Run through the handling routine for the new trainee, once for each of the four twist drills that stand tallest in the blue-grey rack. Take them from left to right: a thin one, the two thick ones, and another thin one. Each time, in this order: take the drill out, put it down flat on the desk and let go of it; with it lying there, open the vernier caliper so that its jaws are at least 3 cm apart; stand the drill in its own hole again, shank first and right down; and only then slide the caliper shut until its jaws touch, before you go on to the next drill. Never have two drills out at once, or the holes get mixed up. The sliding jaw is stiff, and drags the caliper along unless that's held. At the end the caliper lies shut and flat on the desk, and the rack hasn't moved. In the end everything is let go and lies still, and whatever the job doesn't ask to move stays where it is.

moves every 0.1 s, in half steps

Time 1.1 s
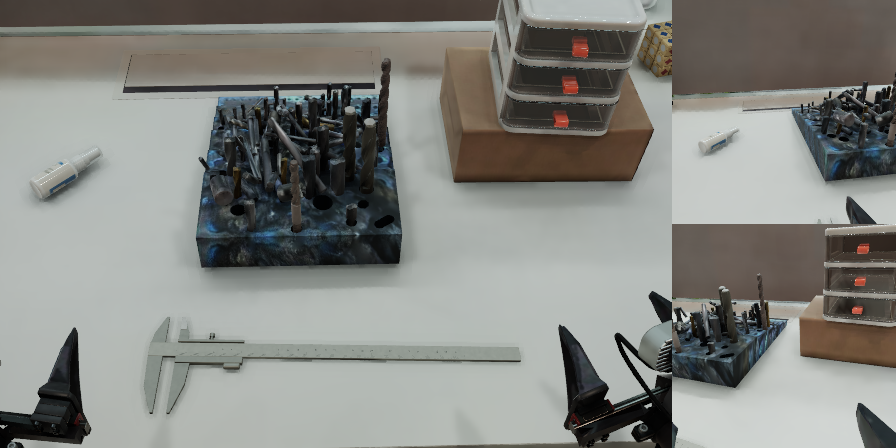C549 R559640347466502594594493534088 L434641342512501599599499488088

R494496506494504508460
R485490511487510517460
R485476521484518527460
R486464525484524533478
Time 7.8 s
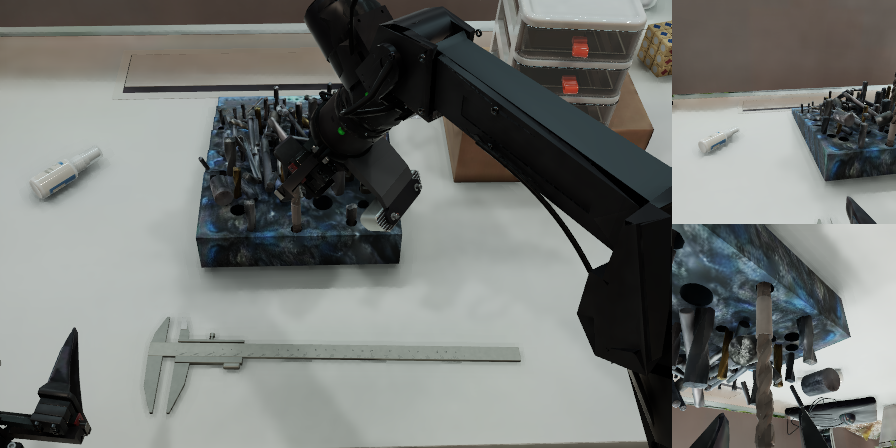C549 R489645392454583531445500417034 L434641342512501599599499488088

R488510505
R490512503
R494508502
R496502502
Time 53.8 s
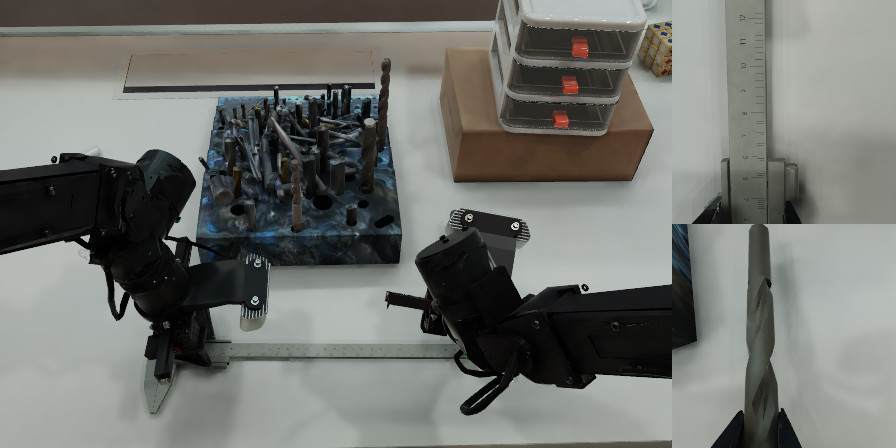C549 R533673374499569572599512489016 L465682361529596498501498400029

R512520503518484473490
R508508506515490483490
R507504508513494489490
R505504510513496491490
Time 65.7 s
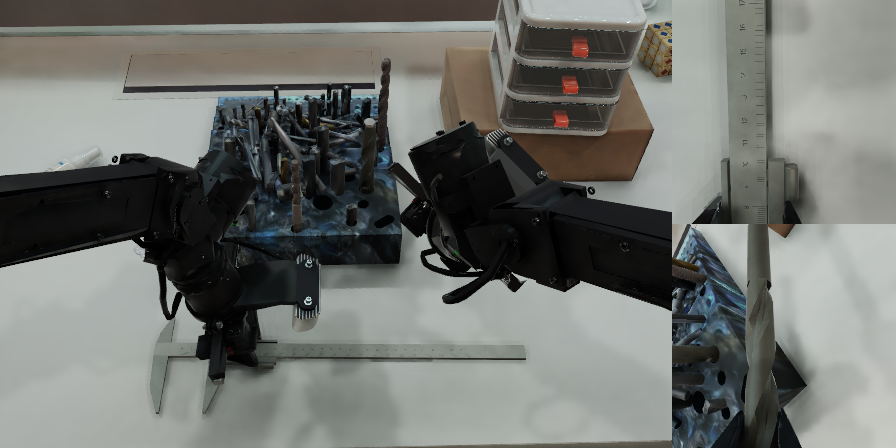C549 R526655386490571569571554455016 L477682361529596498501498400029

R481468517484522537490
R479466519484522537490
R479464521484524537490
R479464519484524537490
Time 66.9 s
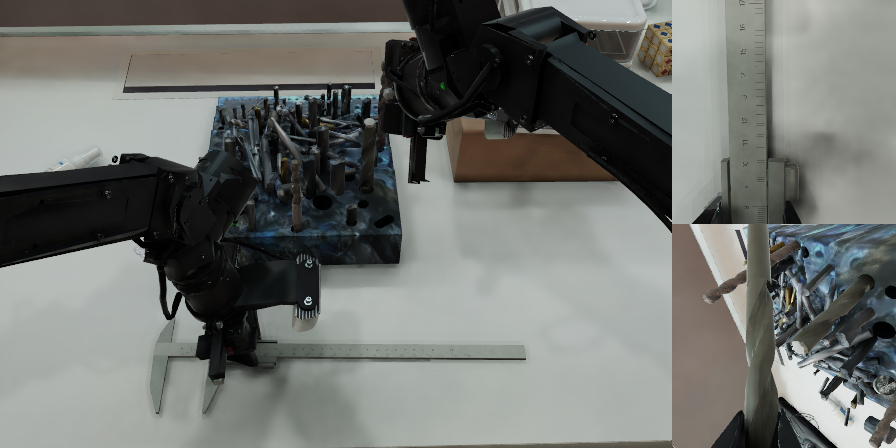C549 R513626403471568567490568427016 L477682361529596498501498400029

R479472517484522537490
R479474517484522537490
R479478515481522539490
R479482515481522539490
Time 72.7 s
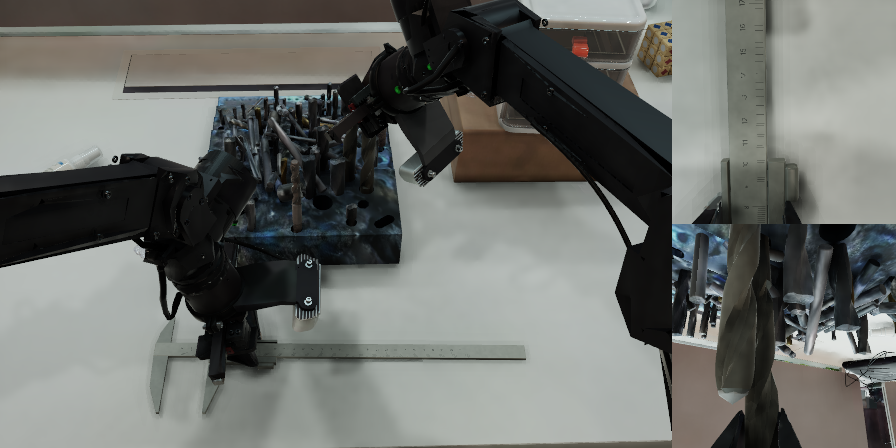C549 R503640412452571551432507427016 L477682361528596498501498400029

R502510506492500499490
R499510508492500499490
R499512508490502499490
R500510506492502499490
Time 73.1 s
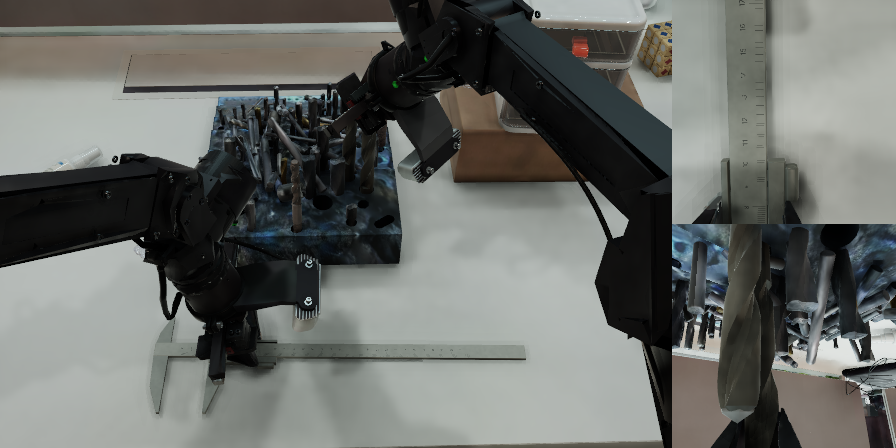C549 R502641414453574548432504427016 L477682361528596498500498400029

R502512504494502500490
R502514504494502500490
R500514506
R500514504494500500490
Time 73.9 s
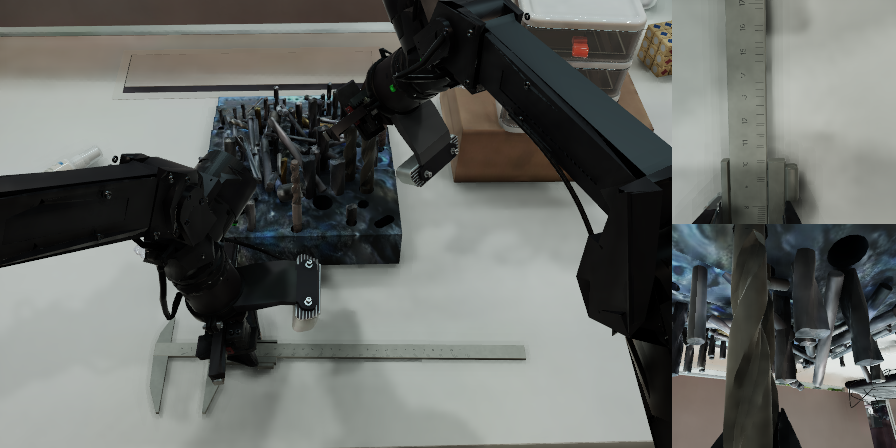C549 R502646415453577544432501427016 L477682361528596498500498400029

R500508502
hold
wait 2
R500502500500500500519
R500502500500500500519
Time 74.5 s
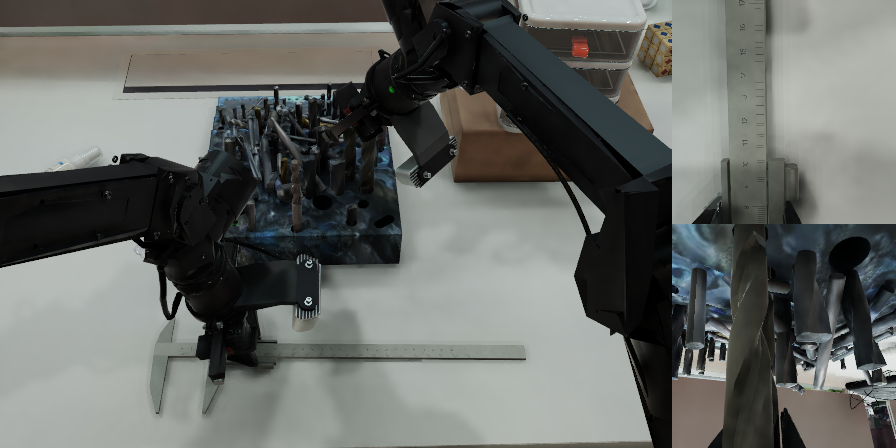C549 R502647416453577544432501427025 L477682361528596498500498400029

R502498496498500500514
R507496490
R515484483
R522472475
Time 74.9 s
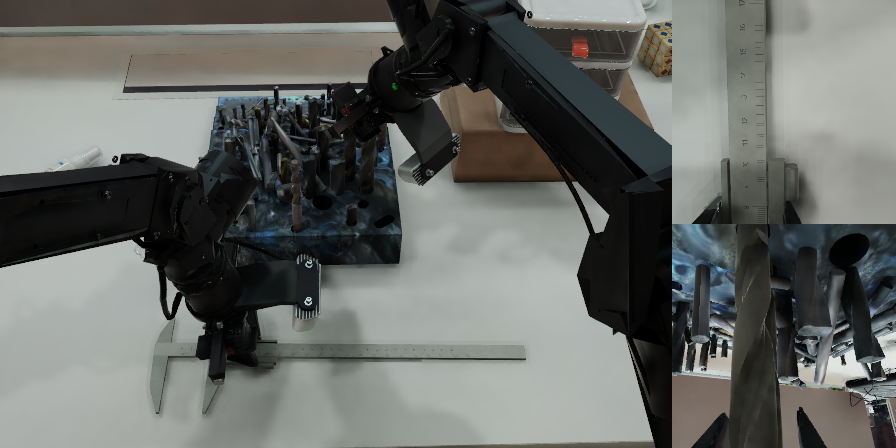C549 R503645415453577544432500427033 L477682361528596498500498400029

R528462470494500494500
R530464466491502487500
R539484450485502479500
R550502441482502473500
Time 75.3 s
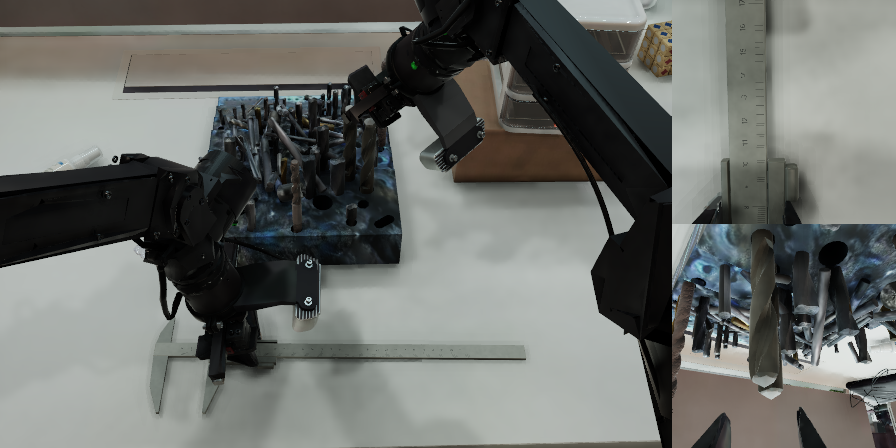C549 R509638409459581541431501428033 L477682361528596498500498400029

R551522431480502469474
R547526427482500471474
R538524440486500475486
R534532444485500477500
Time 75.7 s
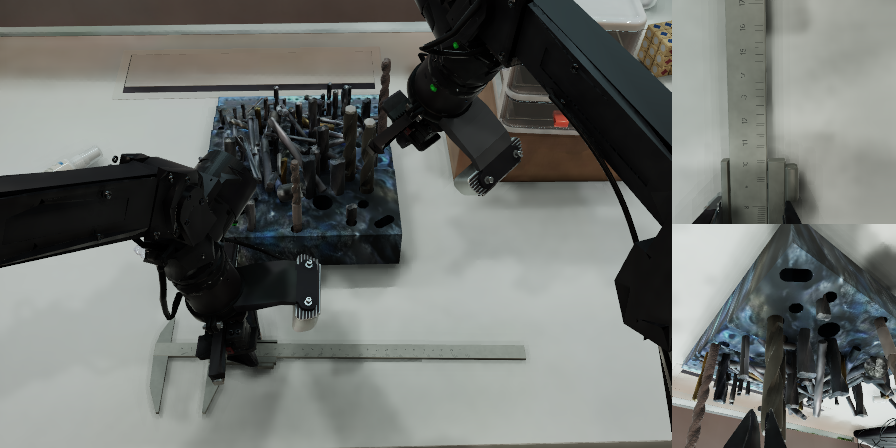C549 R517641399472590533430505428005 L477682361528596498500498400029

R536540438484500475500
R540544432484500473500
R540544434484502473500
R538546436484502475500
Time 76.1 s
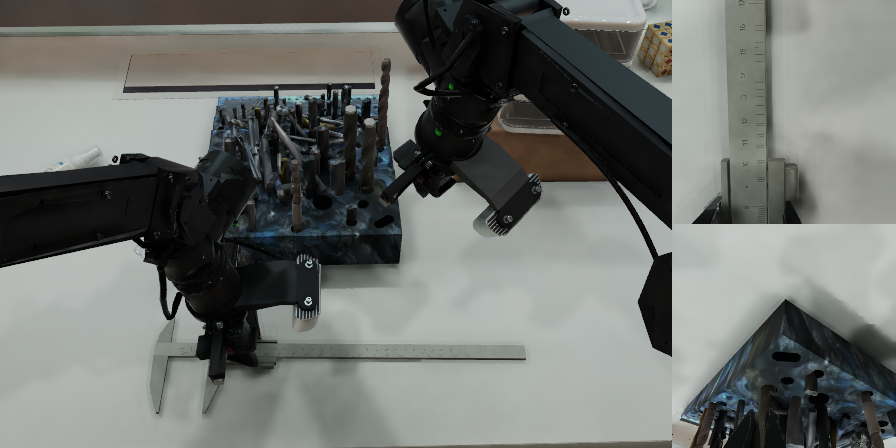C549 R522649387485596524432508427005 L477682361528596498500498400029

R538550434484502475500
R529534452489502479500
R527534456489500481500
R531544448487500479500
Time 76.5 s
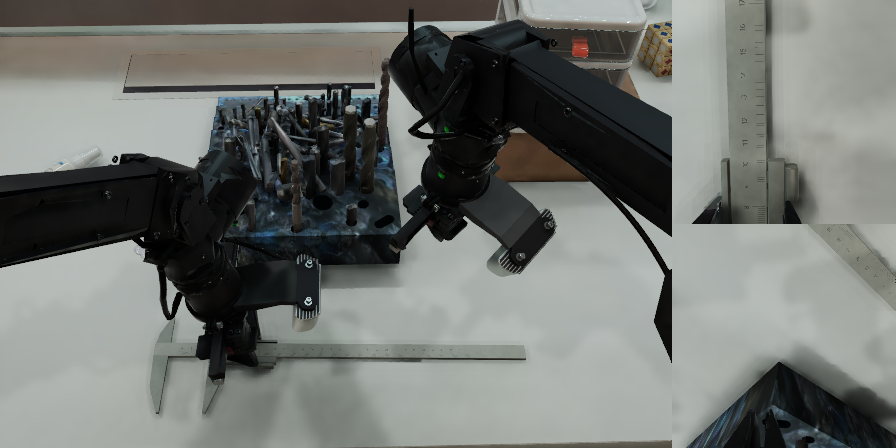C549 R527656378496599517433510427005 L477682361528596498500498400029

R536552440486502475500
R527534460491502481500
R525534461491502483500
R527546454489502481500
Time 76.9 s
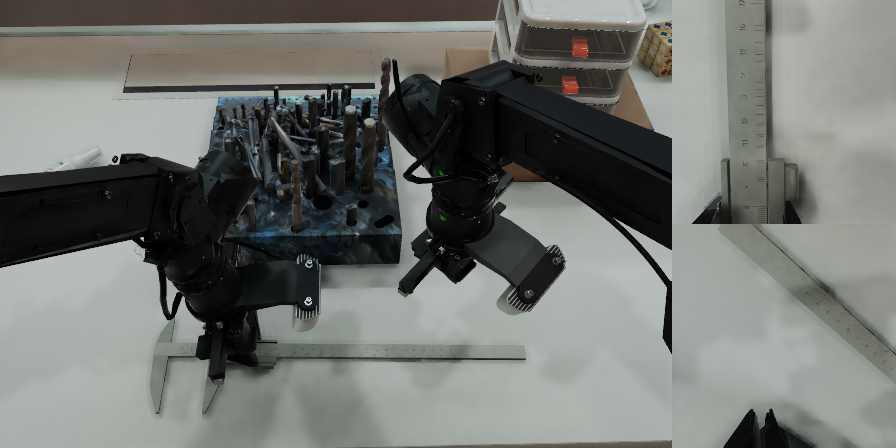C549 R531664370505599510433511427005 L477682361528596498500498400029

R531550450487502479500
R529554454489500479500
R529558456489500481500
R522554469493500486500
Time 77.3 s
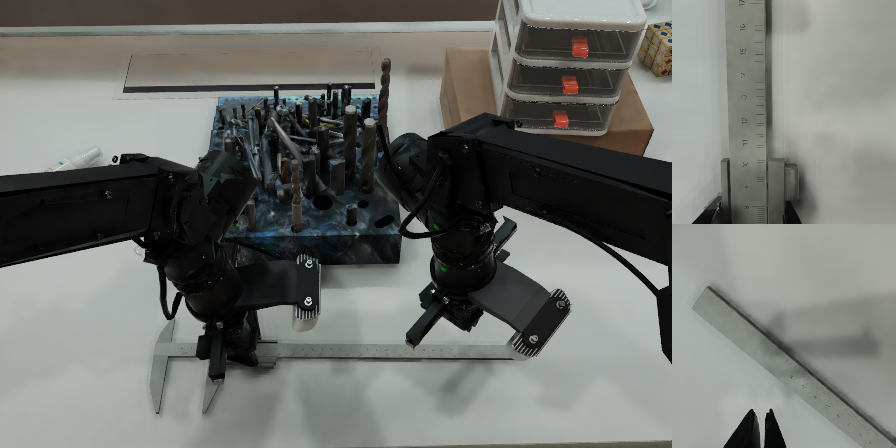C549 R534674363514599504434513426005 L477682361528596498500498400029

R513548483497500492500
R510540493498500494500
R510532493496500494500
R513526489497500492500
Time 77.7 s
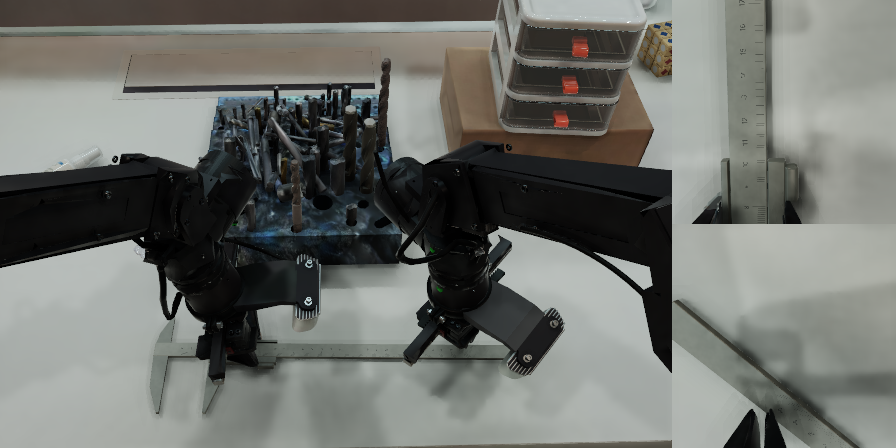C549 R534680363514599505434513426005 L477682361528596498500498400029

R513526487495500492500
R513518489495500492500
R513516487495500492500
R513516487495500492500
R513518487494500494500
R519516487494500494500 L492500499
R523516487494500494500 L484500501
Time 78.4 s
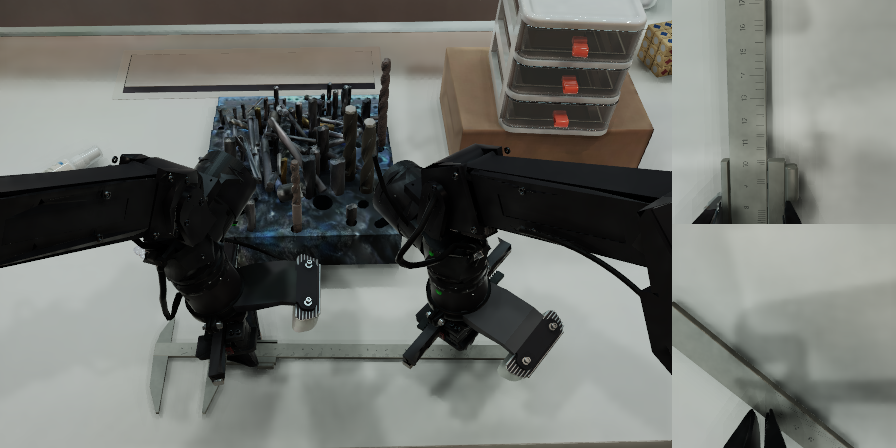C549 R534680363514599506434514427005 L477682361529596499500498400029

R527518488494500494500 L468500500
R529518488495500492500 L458500501
R529516486495500490500 L466500502
R529516486493500490500 L470500500
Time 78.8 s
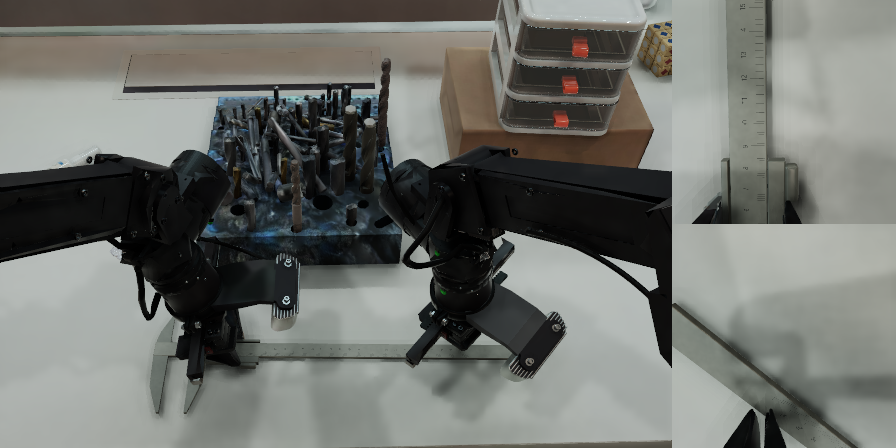C549 R535681363512599506433513427005 L472682361530595498500498400029

R529516486493500488500 L470500500
R527516486493500488500 L470500500
R527516486493500488500 L474500502
R525516486493500488500 L480500501
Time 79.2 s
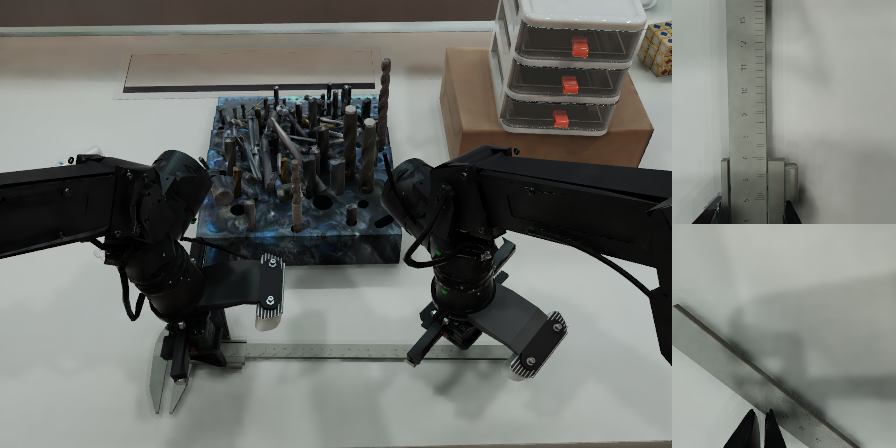C549 R535681363512599506433513427005 L469682361530595498500498400029

R525516486493500488500 L480500501
R525516486493500488500 L478500501
R525516486493500490500 L476500502
R525516484493500490500 L482500501
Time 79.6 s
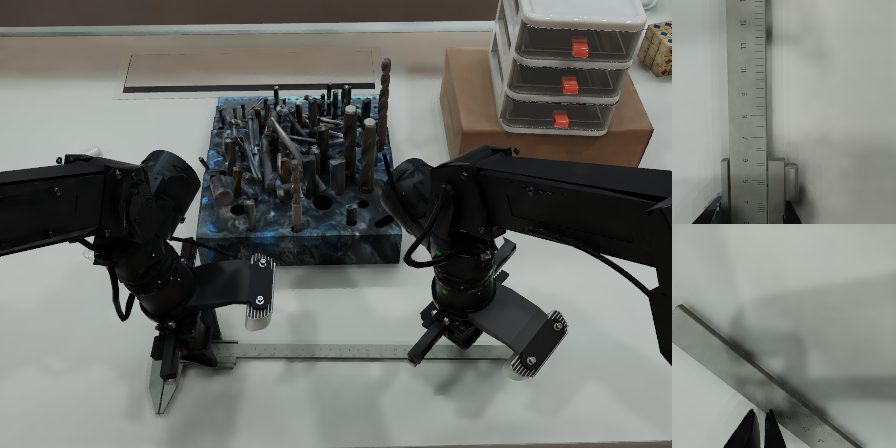C549 R535681364513599507433514427005 L466682361530595498501498400029

R523516485493500490500 L488500501
R521516485493500490500 L490500501
R521516483493500490500 L490500501
R521516483493500490500 L490500501
R521516485493500490500 L490500501
R521516483493500490500 L492500501
R521516483493500490500 L492500501
R521498483493500492528 L492500501
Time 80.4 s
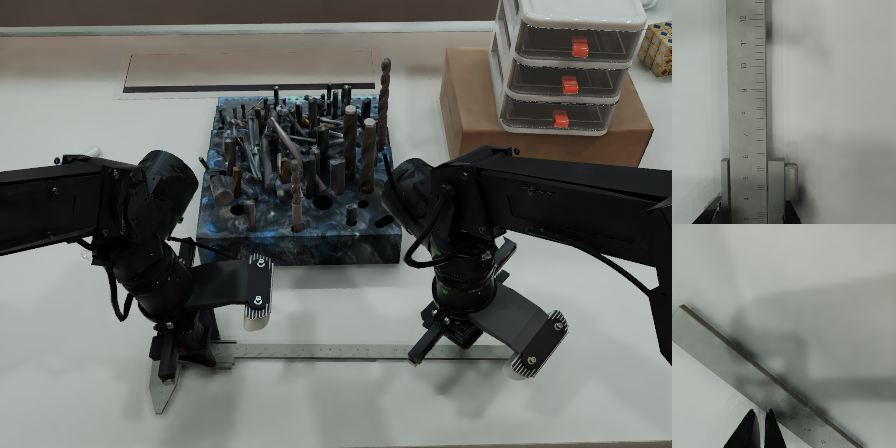C549 R536680364514599507433515427011 L466682361530595498500498400029

R521478483493500492528 L492500501
R508460495494498498517 L494500502
R491442511500498506500 L502500504
R473428538509498519500 L508500503
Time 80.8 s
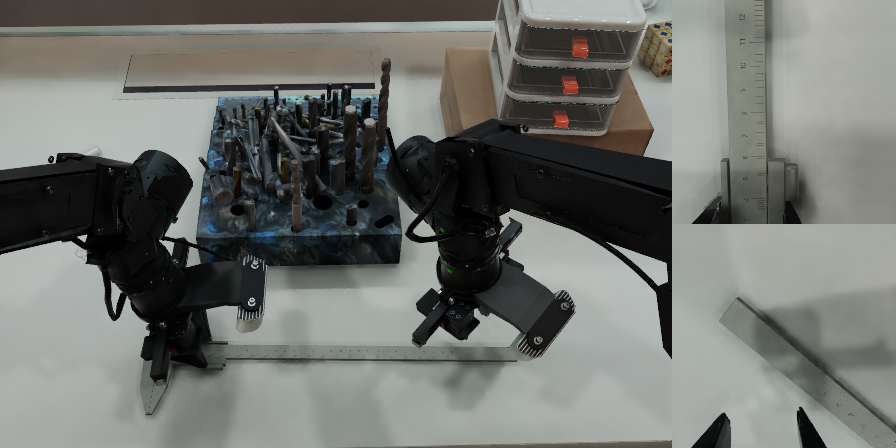C549 R536675366514599507433514427033 L464682361528596498500498400029

R467424548510496525500 L508500503
R458424559514494529500 L508500503
R454424565516494531500 L506500502
R449430571516494531500 L506500504
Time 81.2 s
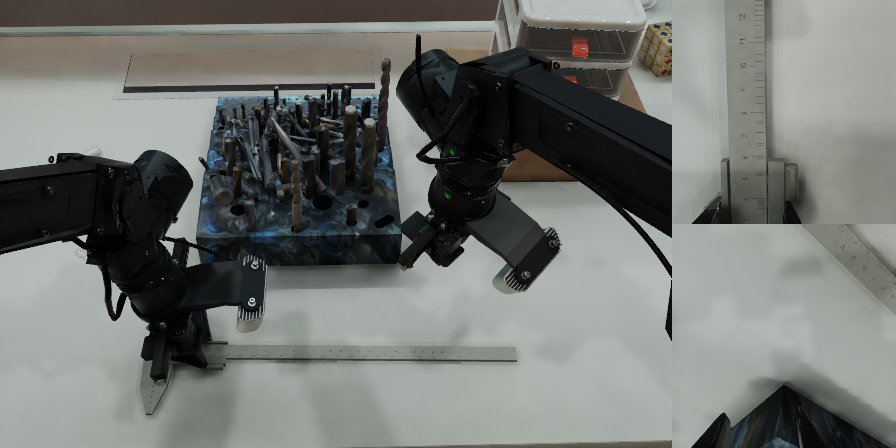C549 R527659381493598520432510428033 L464682361528596498500498400029

R447434575516494533500 L504500504
R452446565514494529500 L504500502
R456456555512496525500 L504500500
R459462547511496523500
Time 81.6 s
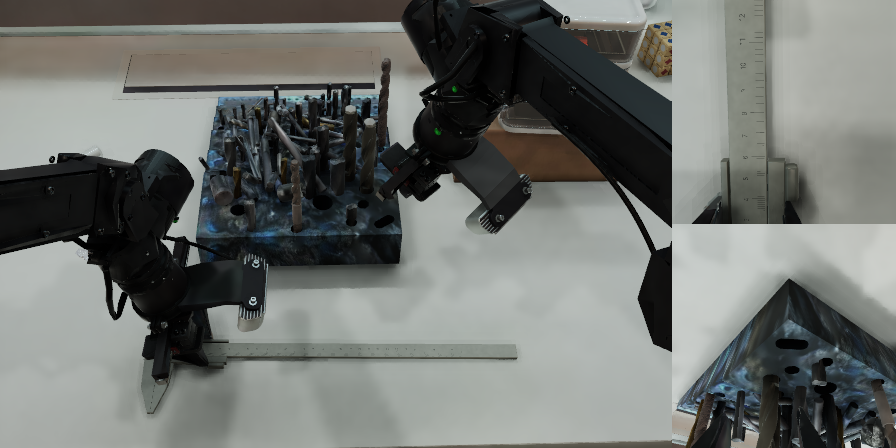C549 R520650393477593529432505427033 L464682361528596499501498400029

R459466549511496523500
R463468548511496521500
R465474540511496519500
R479484521505498512500
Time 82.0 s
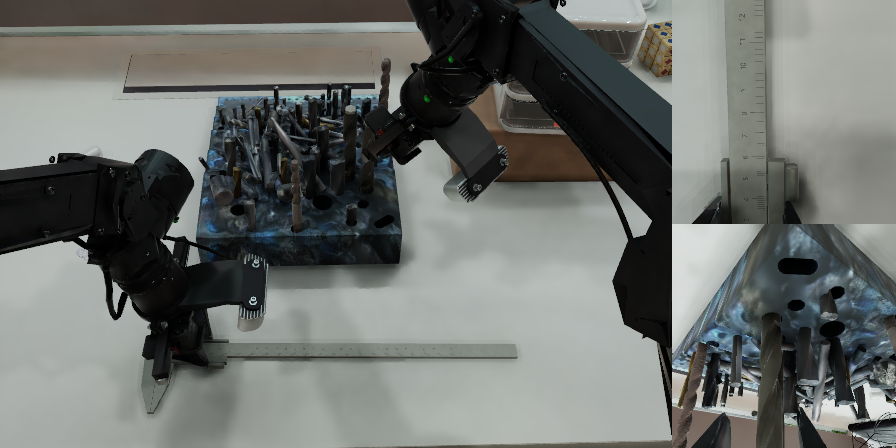C549 R513645404465587535432503426033 L464682362528596499501498400029

R479488517505498510500
R479490519505498510500
R477490523505498510500
R481490519503498510500
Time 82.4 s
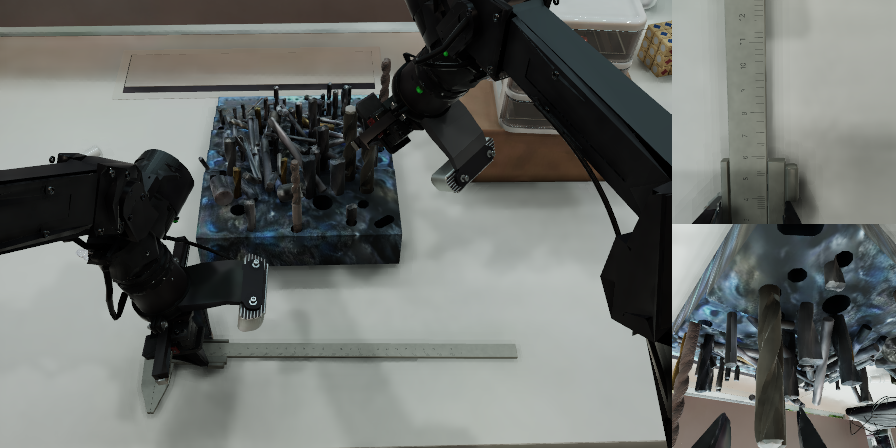C549 R510644408461584538433502426033 L464682362528596499501498400029

R485492509502498506500
R488498505
R488504503
R488508501
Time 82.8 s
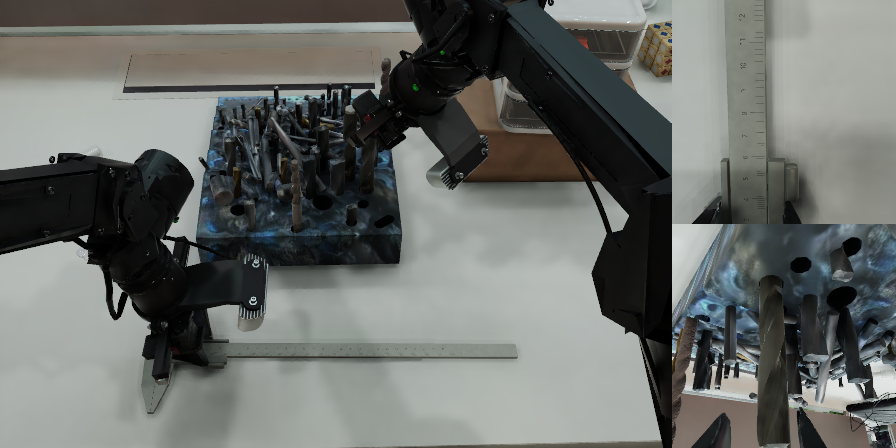C549 R509645410460583538433501426033 L464682362528596499501498400029

R486506501
R486504501
R488502499
R492500497
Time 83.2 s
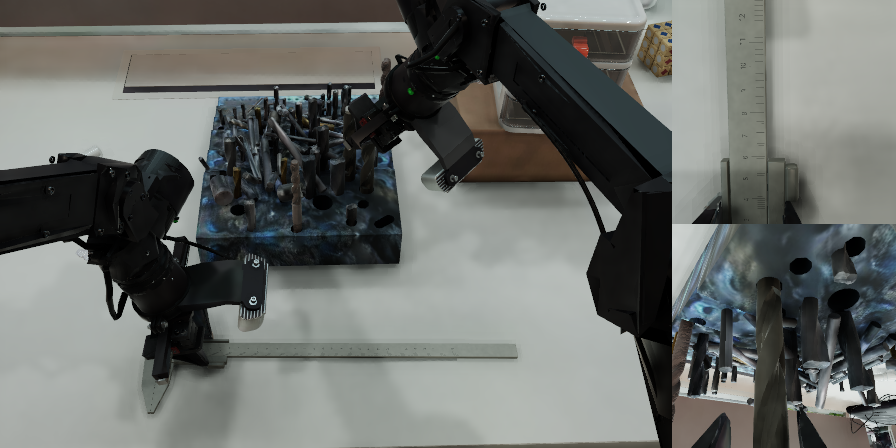C549 R508647410460583538433501426033 L464682362528596499501498400029

R492496497
R492496495
R492496495
R492496495
R494496498
R496496498
R498496498
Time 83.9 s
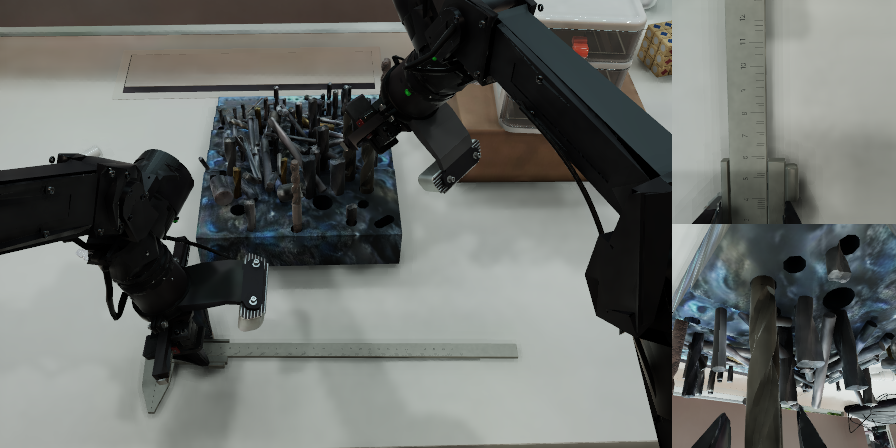C549 R508647410459583538433501426033 L464682362528596499501498400029

hold
hold
R500498500500500502467
R500498500500500502467
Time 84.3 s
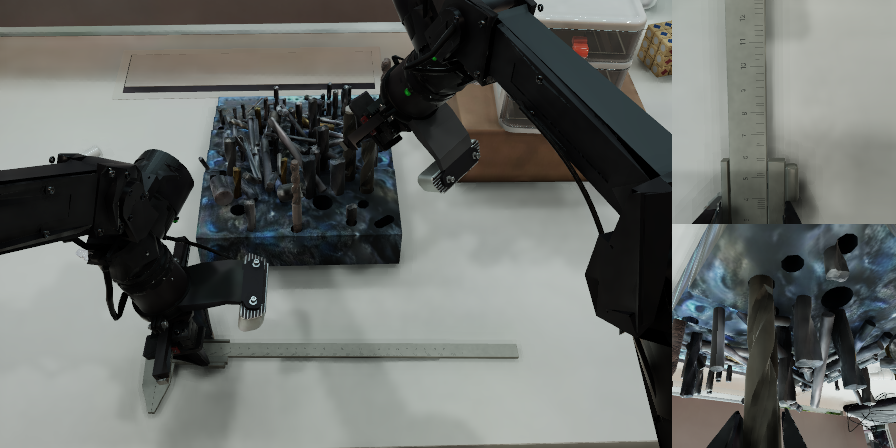C549 R507647410459583537433500426017 L464682362529596499501498400029

R500498500500500500481
R502498500500500500485
R502498500500500500485
R502498500500500500485
R502488498
R502478496502500502490
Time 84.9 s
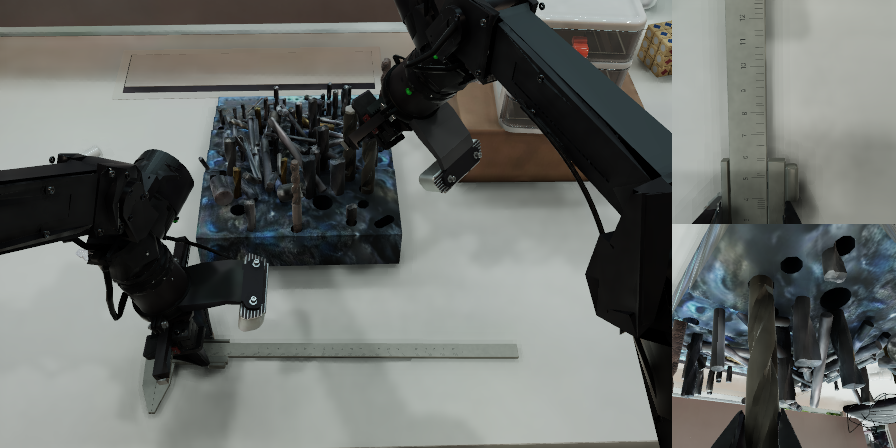C549 R508646410459583537433500426016 L464682362529596499501498400029

R508462493509500509490
R513450487515500513490
R511430487515510515490
R507424490511520513490
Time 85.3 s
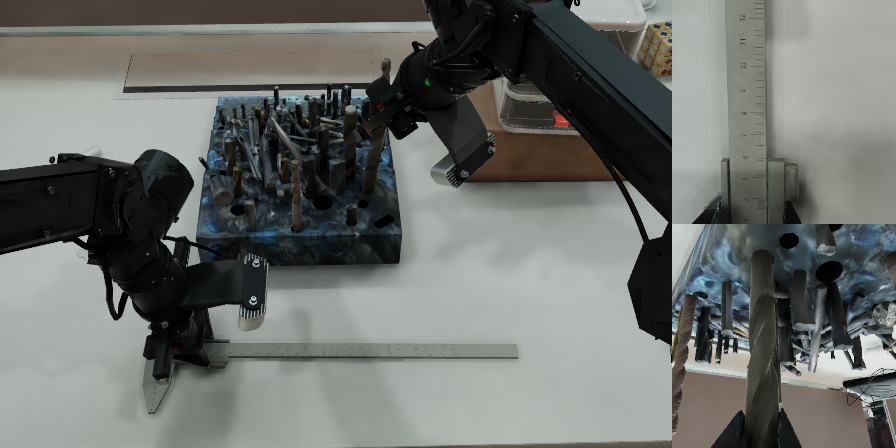C549 R510639407455578543432501427016 L464682362529596499501498400029

R504436494510518505490
R506448494510512497490
R508462493511500489490
R511470491513492485490
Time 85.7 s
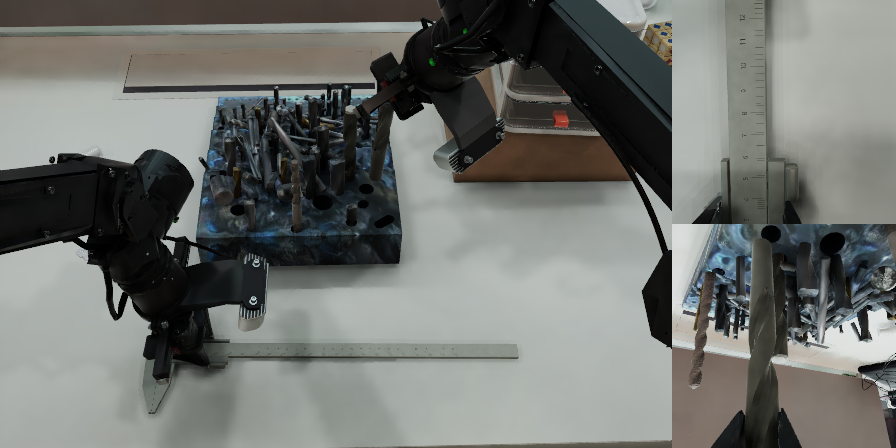C549 R512630405459577549427505432016 L464682362529596499501498400029

R511480489513484479490
R511488489516480473490
R513498487516476469490
R513502487516474467490
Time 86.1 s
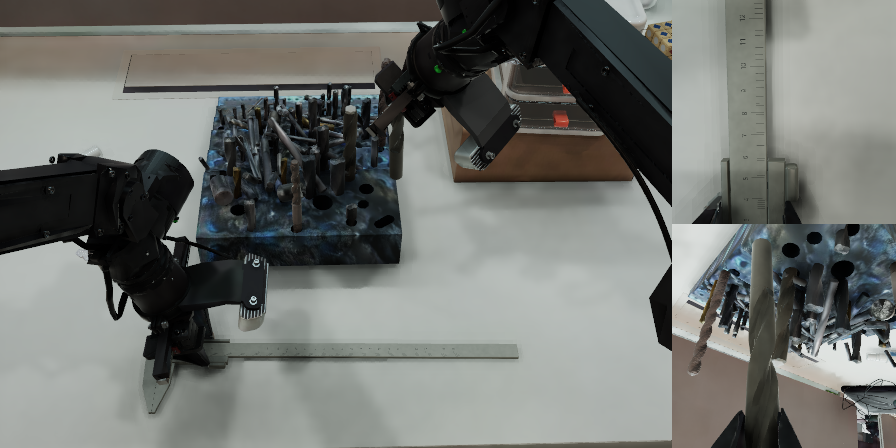C549 R514629402465580550438520424016 L464682362529596499501498400029

R513508487514470467490
R513514489514470465490
R513518487514470465490
R515518489516470465490
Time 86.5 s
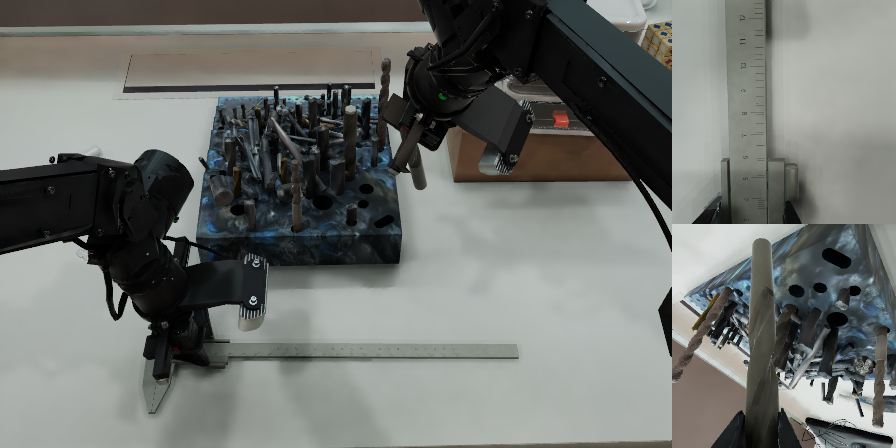C549 R516634398472584547460534415016 L464682361529596499501498400029

R513518491518468467490
R512518495518468467490
R512518495518468465490
R512520495518470465490
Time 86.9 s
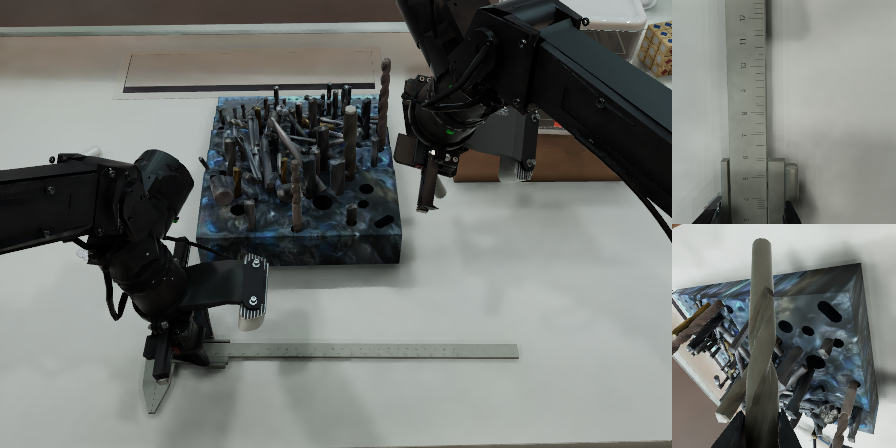C549 R519639394479586547486545412016 L464682361529596498501498400029

R514520495520470465490
R514518495520470465490
R512518495520470465490
R514518497520470465490
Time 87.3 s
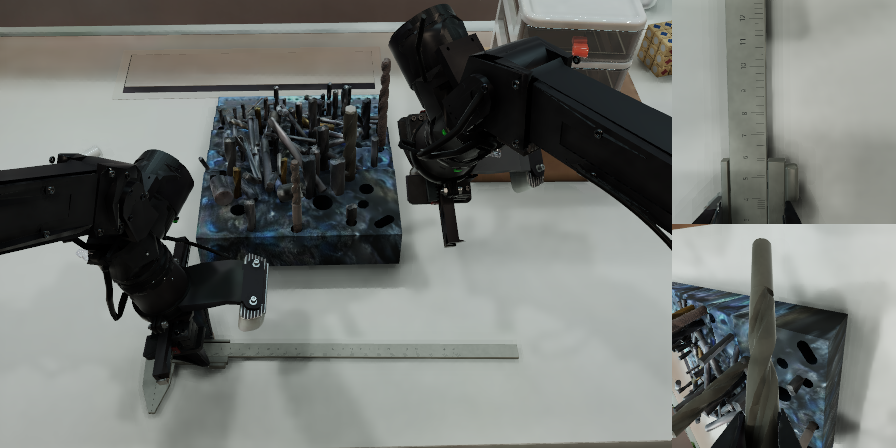C549 R521646391486586549514551415016 L464682361529596498501498400029

R514518497520472465490
R516516497522472465490
R516516497522472463490
R516516497522472463490
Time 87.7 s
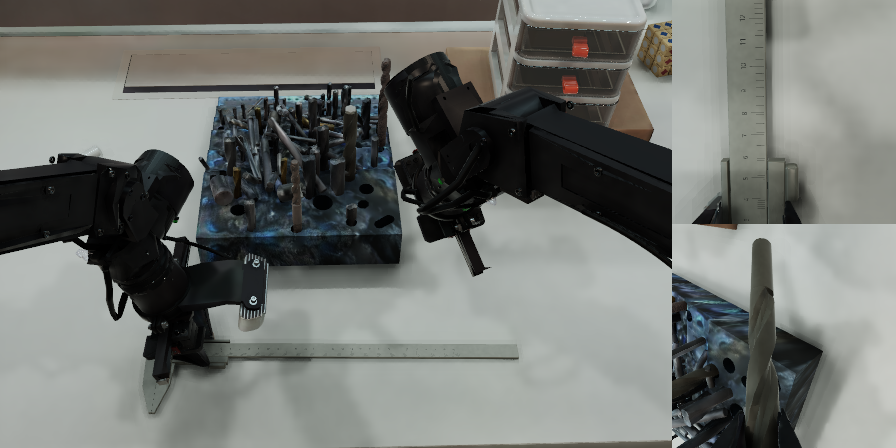C549 R524652387493584554540552425016 L464682361529596498501498400029

R516516499522472465490
R516514497522472465490
R516514499522474465490
R516514499524474465490
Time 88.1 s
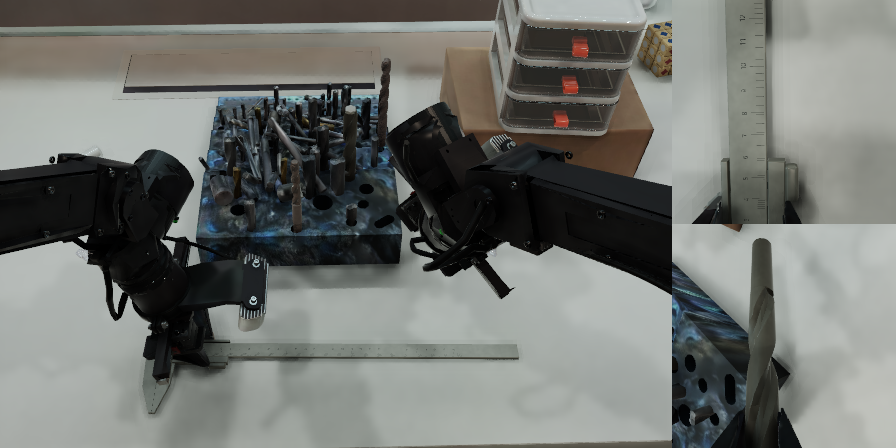C549 R527657383498580560563547439016 L464682361529596498501498400029

R516514497524472465490
R516512497524472463490
R514512499524474463490
R516514499524474463490
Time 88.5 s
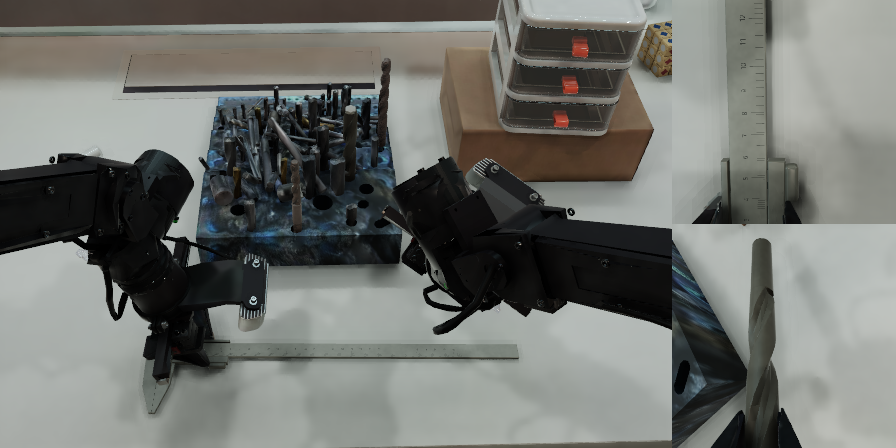C549 R529664380501575566583537458016 L464682361529596498501498400029

R516514499524474465490
R514512499524474465490
R512512501524476467490
R512512501524476467490
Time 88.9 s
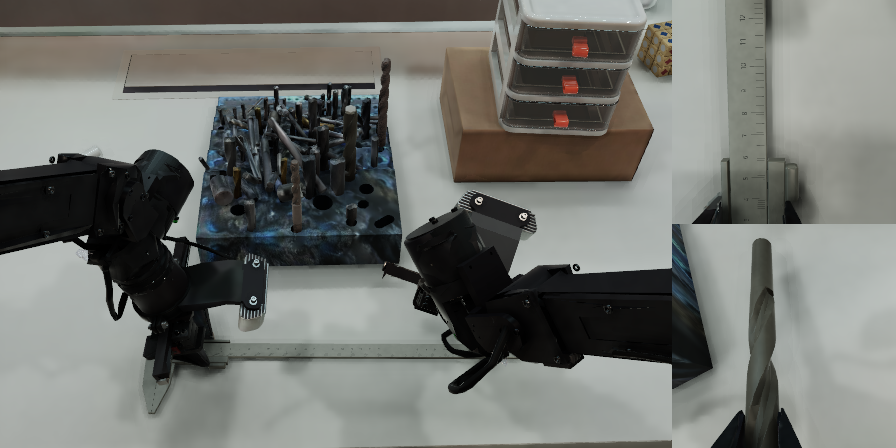C549 R532670377501569573595522477016 L464682361529596498501498400029

R512512501522478469490
R512512501522480471490
R510514503522482473490
R508516503520484475490
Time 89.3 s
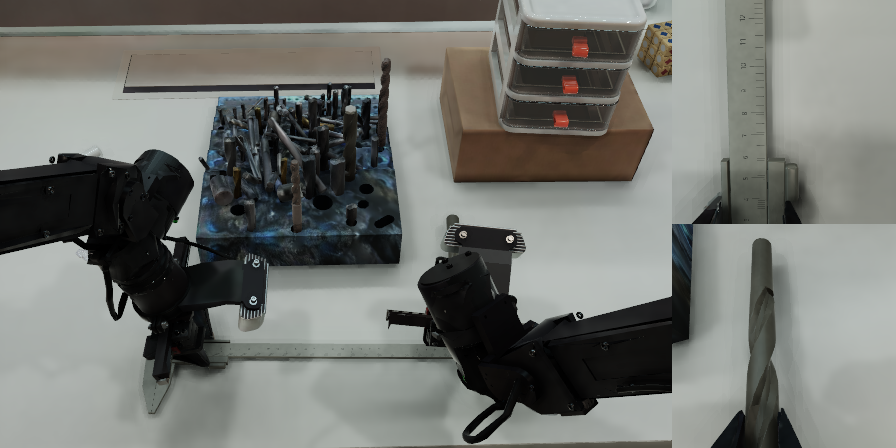C549 R534675374500563578600507495016 L464682361529596498501498400029

R506504506515492485490
R503502510513496491490
R503504508512498493490
R508510506511498491490
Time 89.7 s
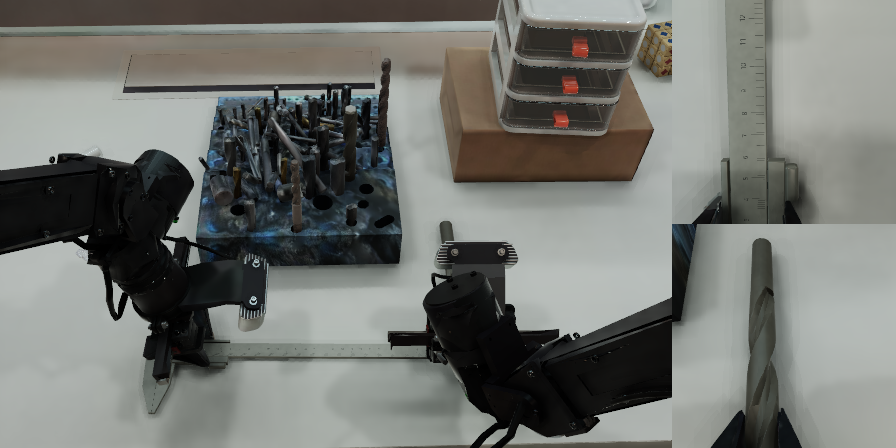C549 R534678374499560580600501501016 L464682361529596498501498400029

R505502508510500493490
R504502506508502497490
R504506506506504498490
R504510504504504498490
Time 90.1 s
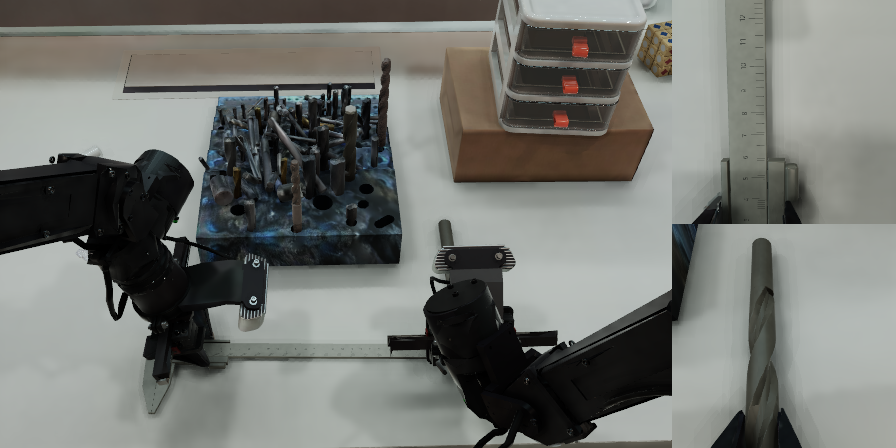C549 R534679375499558582600499502016 L464682361529596498501498400029

R504514502
R504514500
R506510498
R506508498
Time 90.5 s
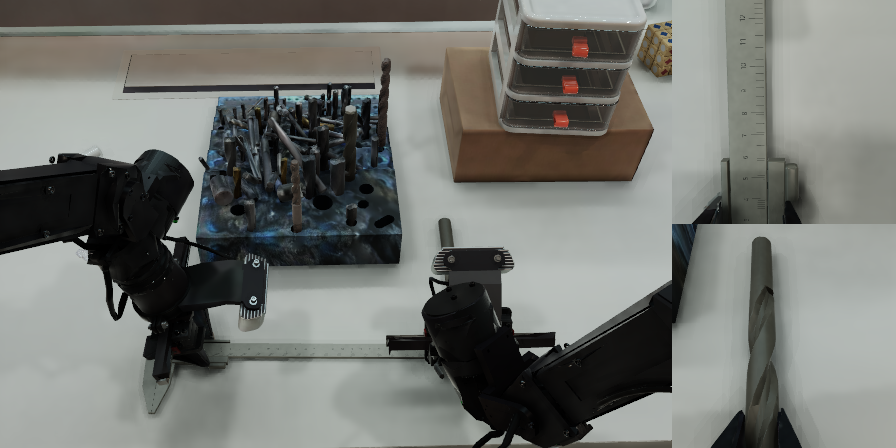C549 R534680375499556583600500501016 L464682361529596498501498400029

R506508498
R506508498
R506508498
R506508496
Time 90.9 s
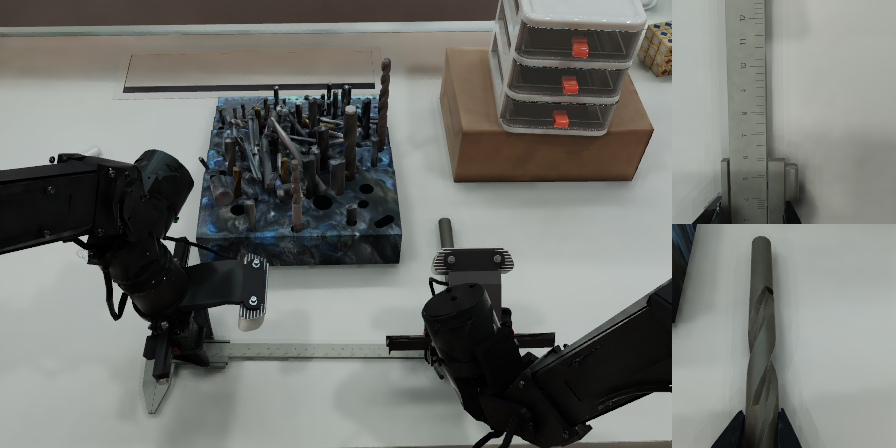C549 R534680375499556583600500501016 L464682361529596498501498400029

R504506496
R504506498
R504504498
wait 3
R502502498500500500519
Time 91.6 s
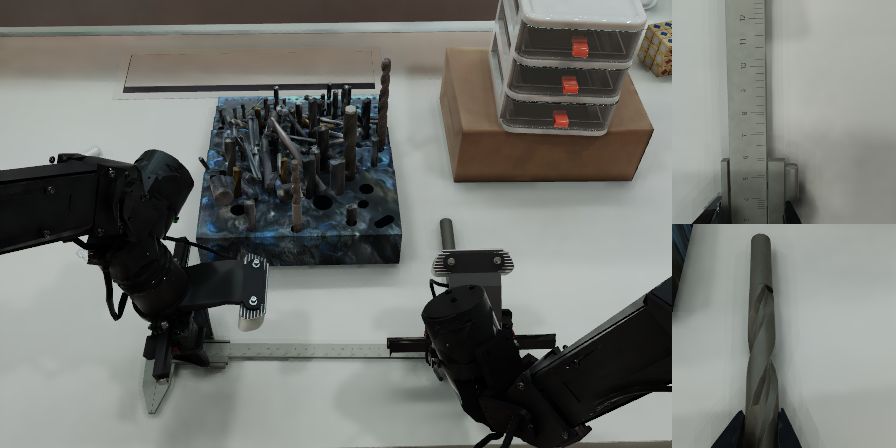C549 R534681375500556583600499501017 L464682361529596498501498400029

R502500498500500500519
R500492494500500500514
R491484487
R490476469
